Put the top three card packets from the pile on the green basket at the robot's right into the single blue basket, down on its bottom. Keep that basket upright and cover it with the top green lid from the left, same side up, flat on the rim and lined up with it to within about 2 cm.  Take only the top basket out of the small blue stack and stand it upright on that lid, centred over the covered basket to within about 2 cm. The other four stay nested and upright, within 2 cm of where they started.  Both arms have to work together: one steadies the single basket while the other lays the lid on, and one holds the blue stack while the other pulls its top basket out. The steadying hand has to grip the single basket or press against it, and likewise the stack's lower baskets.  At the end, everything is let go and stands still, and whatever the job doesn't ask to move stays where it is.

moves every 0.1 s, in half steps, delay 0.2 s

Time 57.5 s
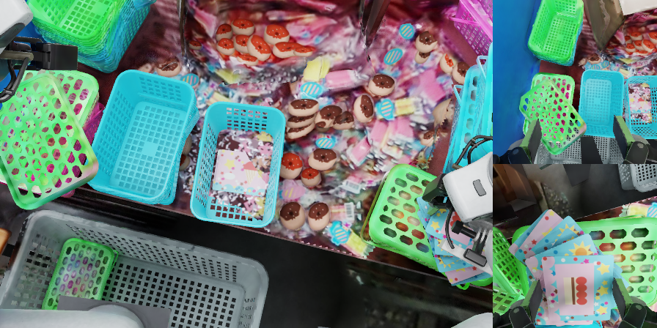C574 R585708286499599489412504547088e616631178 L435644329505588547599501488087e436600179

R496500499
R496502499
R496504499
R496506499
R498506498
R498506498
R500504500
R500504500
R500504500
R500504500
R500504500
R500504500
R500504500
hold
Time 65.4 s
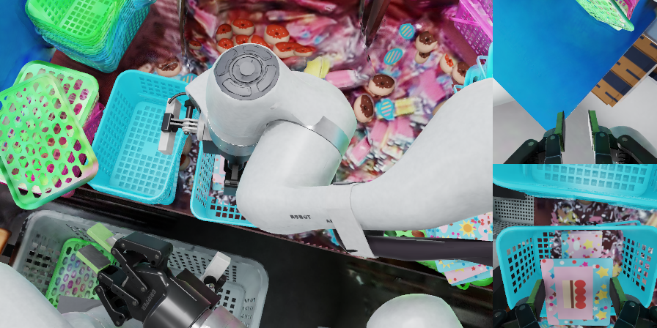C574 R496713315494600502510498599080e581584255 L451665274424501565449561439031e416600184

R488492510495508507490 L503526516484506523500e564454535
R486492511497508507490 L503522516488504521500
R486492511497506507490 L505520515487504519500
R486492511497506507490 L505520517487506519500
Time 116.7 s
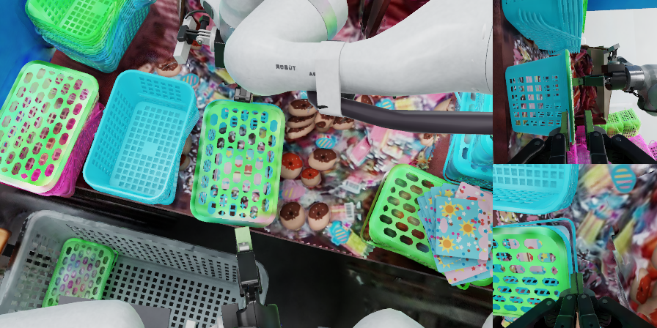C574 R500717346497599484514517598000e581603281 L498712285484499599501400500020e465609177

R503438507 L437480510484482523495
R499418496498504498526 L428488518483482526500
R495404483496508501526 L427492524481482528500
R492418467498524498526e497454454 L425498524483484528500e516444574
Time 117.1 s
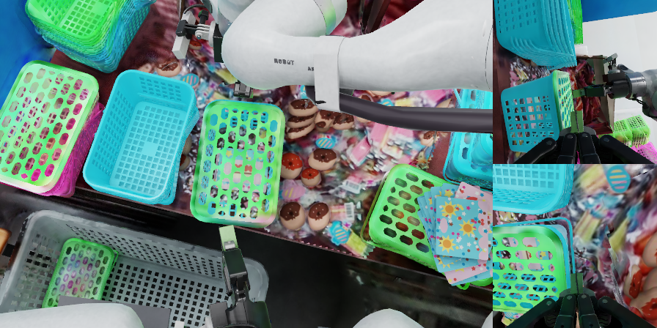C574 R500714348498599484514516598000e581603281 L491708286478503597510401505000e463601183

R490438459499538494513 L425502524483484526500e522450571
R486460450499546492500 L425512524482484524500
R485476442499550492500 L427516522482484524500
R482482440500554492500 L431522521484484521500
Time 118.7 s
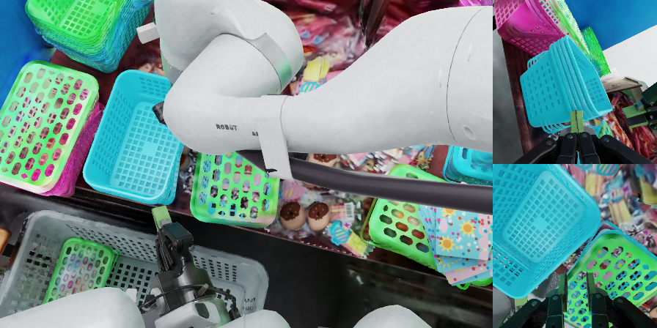C574 R479702327492599492588510546026e569586265 L463714295461513591535411528000e472594196

R493502461504558489500 L516502507506500499500e525512501
R493502461504558487500 L516500507506500499500
R493504463504558487500 L514500508507500497500
R493506465506558487500 L515498505507500497500
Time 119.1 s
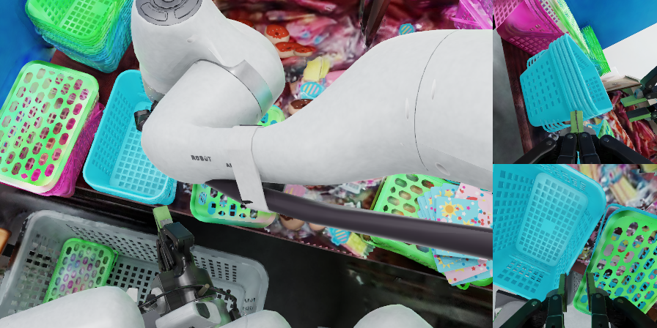C574 R474701321493600495598508520026e563582259 L464715295461513591536411528000e472594196

R494508469506554487500 L515498503507500497500
R504510477504540487500 L515498503507500497500
R507516482504536489500 L515498503507500497500e520506506
R508518488502532491500 L515498503507500497500e520506508
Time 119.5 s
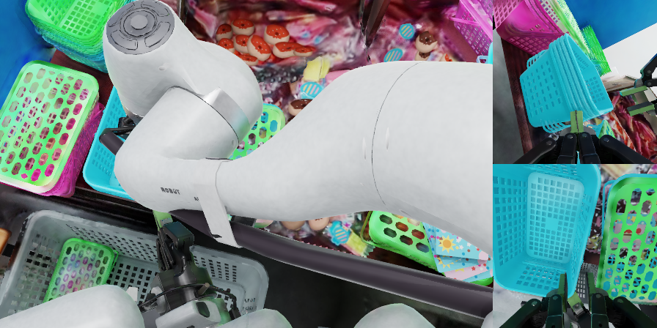C574 R469700315495600498600505494026e556579253 L464715295461513591536411528000e473594197

R510518490503526493500 L515498503507498497500
R513522493501520494500 L515496503506498497500
R513524493501516494500 L515496501506498497500
R514522497501512494500 L515496501506498497500
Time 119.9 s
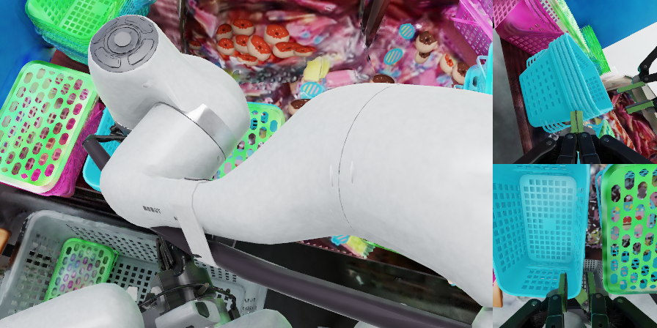C574 R468701313497600499598503481026e551577249 L464715295461512591536411527000e474594197

R512524500501508494500 L515496501506498497500
R513526502501506494500 L515496501506498497500
R511522502501504496500 L515496501506498497500
R511514502 L515496501506498497500e515498515
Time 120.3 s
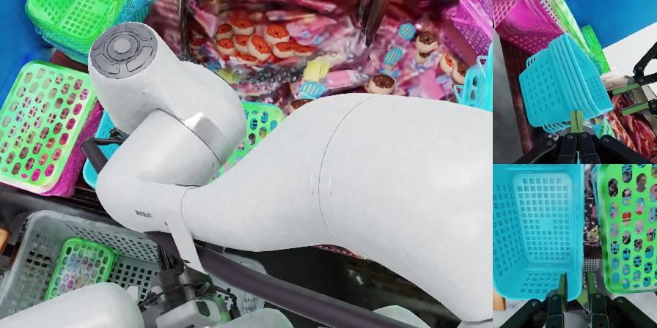C574 R468704312498600499597502477026e549577248 L464715296461512591537411527000e475594197

R511506504 L515496501506498497500e515498515
R513502506504504497500 L512498500506498497500
R513502506504504497500 L508498499
R513502506502504498500e487496484 L507498497
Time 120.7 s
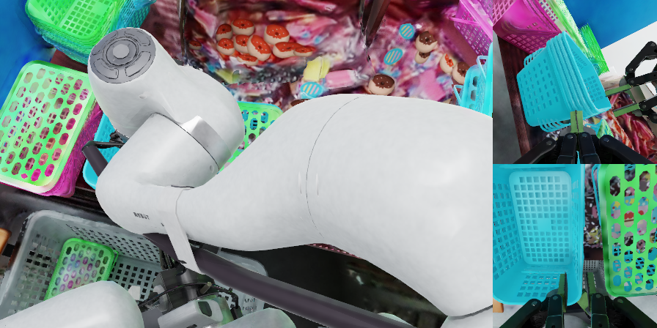C574 R468705312499600499597501477026e547577249 L465715296461511592536411526000e475594198

R513502504501504496500e487496484 L507498497
R513502504501504496500 L507498497
R513502504501504496500 L507498497
R513502504501504496500 L508498499
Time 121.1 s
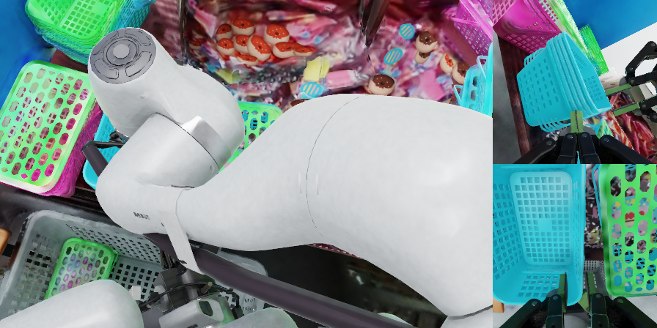C574 R468705312498600499597501477026e547577249 L465715296461511591536411526000e476594198

R513502504 L506498499
R513502504
R511502502
R511500502
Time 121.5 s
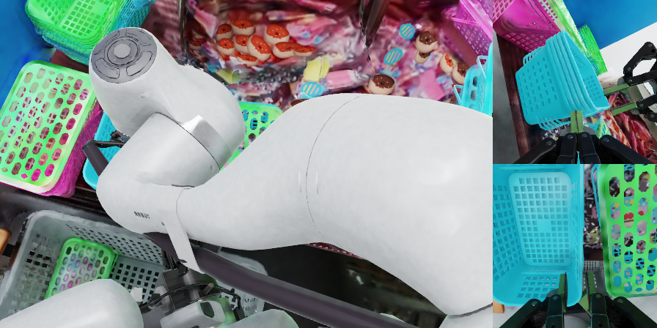C574 R468706312498600499597501477026e547577249 L465714296461510592536410525000e476594198

R511500502
R511500502
R511500502
R511500502
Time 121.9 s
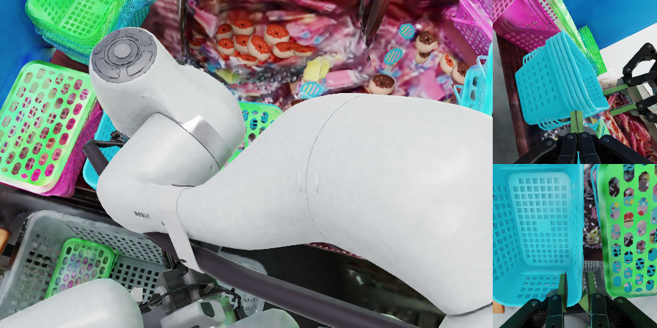C574 R468706312498600499597501477026e547577249 L465714296461510592535410525000e476594199

R511500502
R511500502
R506500501
hold
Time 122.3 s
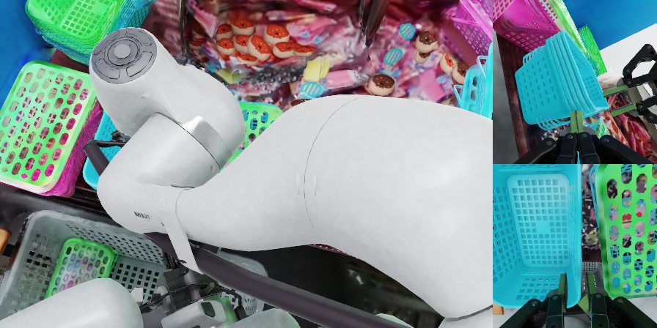C574 R469706312499600499597501476026e546577248 L466714296461510591535410525000e477594199

hold
R499500496
R499500496
R499500496
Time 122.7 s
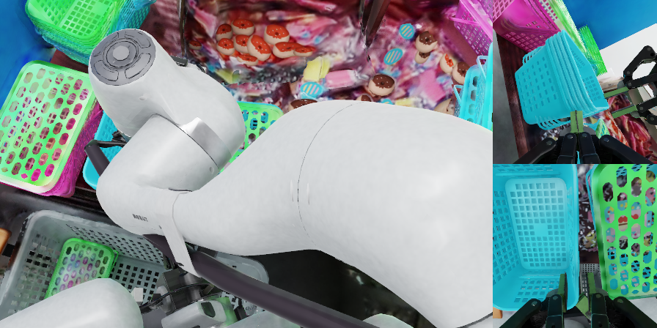C574 R469706313500600500597500476026e545577247 L466714296461510591535410525000e477594199

R497504496 L497500505
R497508494 L494500511
R495512495 L489500516
R493514495 L485500519
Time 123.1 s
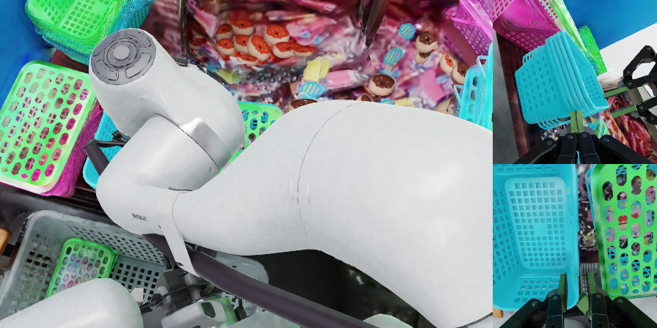C574 R469706313500600500597500475026e545577247 L466714296461510592535410525000e477594199

R493516497500500502500e531512543 L483502519
R493516497e536514550 L483502519e509502506
R491516498 L485504517e509502506
R485514495495498507500 L487506515
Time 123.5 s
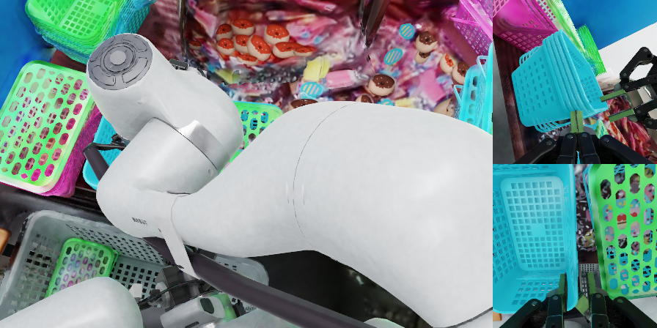C574 R470707312503600501597498474026e545577247 L465714298461509592535410524000e478594200

R483512497496498509500 L486506511
R483512497496498509500e546518560 L488506510
R484512499496496509500e546520560 L489506508
R484512499496496509500 L488506510
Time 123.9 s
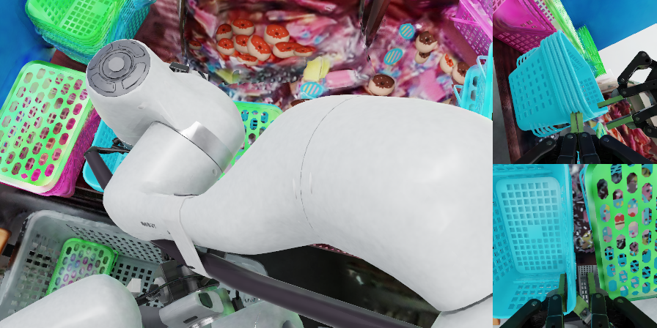C574 R470708312503600501596497473026e546578250 L465714299461509592535410524000e479594201

R483512497494496509500 L487506509e505500505
R485510499496498509500 L487506509e505500507
R486508501498498509500e540520551 L487506507
R486506503497496507500e538518548 L488506502
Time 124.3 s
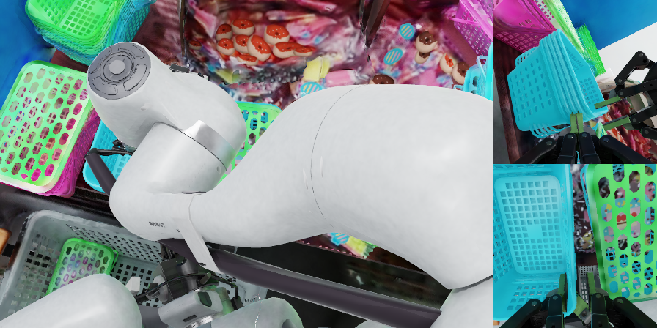C574 R470709312503600501596497473026e548579252 L465714300461509592535410524000e479594202

R486506501498496509500 L492506500
R484504499496496509500 L494506499
R486502501496498509500 L494506499
R486502503497498507500 L494506499
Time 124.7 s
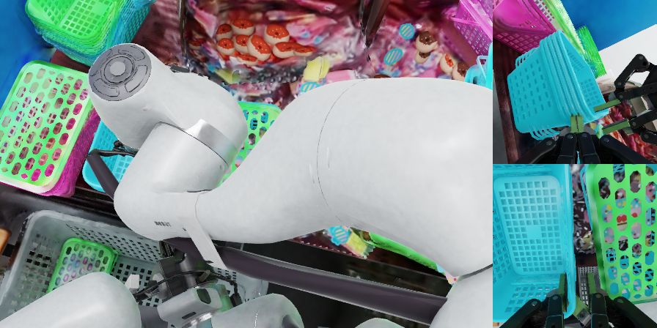C574 R470710312503600501596497474026e549579254 L464714301461509592535410524000e480594203

R486502503497498507500 L494506499
R486502503497496507500 L492504500
R486502503497496507500 L492504500
R486502503497496507500 L492504500
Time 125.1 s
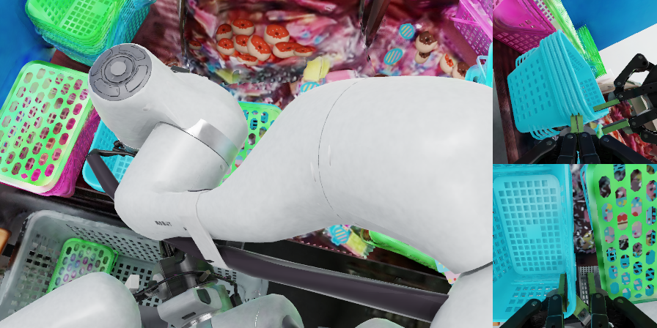C574 R470710312503600501596497473026e550579254 L464714301461509592535410524000e480594203

R486502503497496507500 L492504500
R486502503497496507500 L492504500
R486502501497498507500 L494504501
R486502501496498509500 L496504501
R485500499495498507500
R488500500495498507500
R490498502497498507500
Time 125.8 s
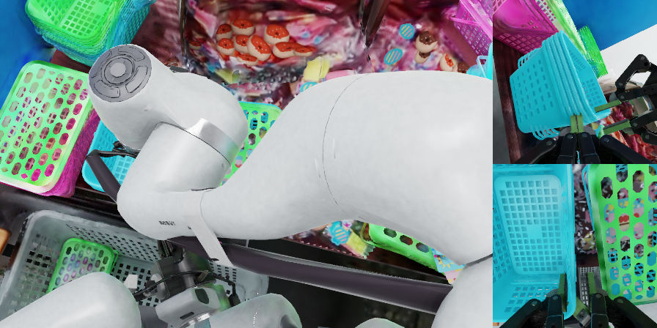C574 R470710312503600501597498474026e551580256 L463714300461510591535410525000e480594203

R492498501
R494498501
R494498501
R492498501
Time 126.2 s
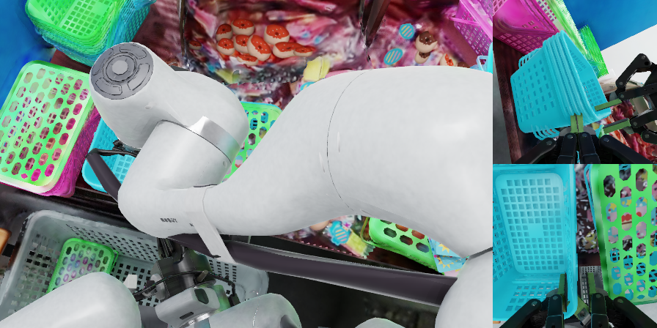C574 R469711312502600501597498474026e551580257 L463714300461510591535410525000e480594203

R492498500
R492498500
R492498500
R492498500
R492498500499498504474
R494500499497498505474
R496500499496500503474
R496500499498500502490
R498500498498500500493
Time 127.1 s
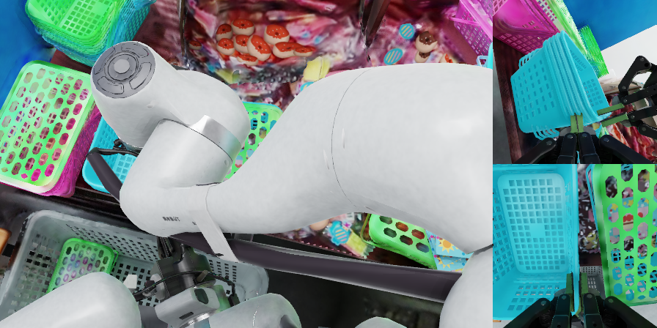C574 R469710312501600501597500475009e552580257 L463715300461510591535410525000e480594203

R500500498498500500493
R500500498498500500493
hold
hold
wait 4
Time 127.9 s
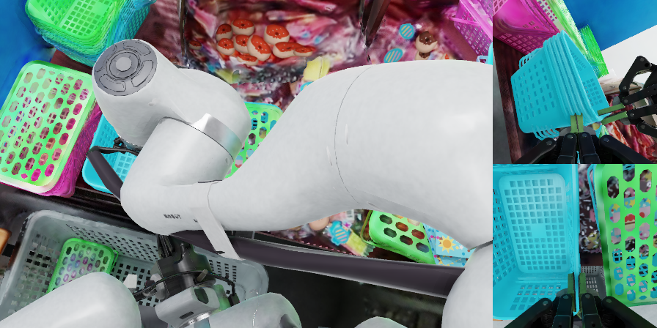C574 R469710312500600500597500475007e553581258 L463715300461510591535410525000e480594203

hold
hold
hold
R499502496
